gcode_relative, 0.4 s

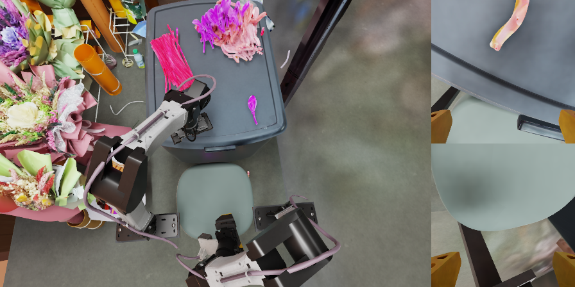R -28 -50 6, 48 -26 -84, 87 22 43, 73. L 308 66 61, 10 3 -99, 34 -94 1, 83. Camera 2 -2 822, 32 -2 -95, -8 -100 -1

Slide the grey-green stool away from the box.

T1 G91 G1 X-41.0 Y-3.6 Z-27.4 A-5.3 B-0.8 C10.3 S75.2
T2 G91 G1 X-0.1 Y0.6 Z0.7 A0.0 B0.0 C0.0 S83.7
